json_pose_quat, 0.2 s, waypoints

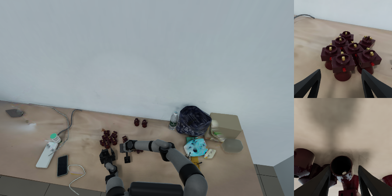R 414 199 25, 35 5 -94, -17 99 -1, 40. L 373 348 77, 92 32 -20, 33 -94 0, 59. Camera -123 33 1240, 67 2 -74, 4 -100 1
{"right": {"position": [0.414, 0.199, 0.025], "rotation": [0.178, -0.084, 0.980, 0.010], "gripper": 0.040}, "left": {"position": [0.373, 0.348, 0.077], "rotation": [0.105, -0.765, -0.131, -0.622], "gripper": 0.059}}

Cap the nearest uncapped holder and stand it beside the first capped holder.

{"right": {"position": [0.414, 0.203, 0.017], "rotation": [0.175, -0.084, 0.981, 0.012]}, "left": {"position": [0.373, 0.347, 0.078], "rotation": [0.105, -0.764, -0.131, -0.623], "gripper": 0.060}}
